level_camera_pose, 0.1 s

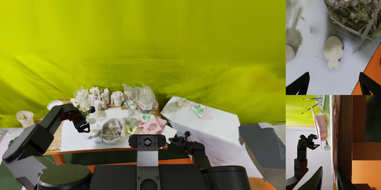R 200 949 649, -93 3 36, 3 100 0, 21. L -300 858 673, 28 94 17, 52 0 -85, 73. Camera 961, 2 67 75, 100 -3 0
R550737412407503536503600500021 L425715418528594517552500415073

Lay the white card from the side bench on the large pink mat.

R555737410407504537504600499028 L425715418529594517552500415074
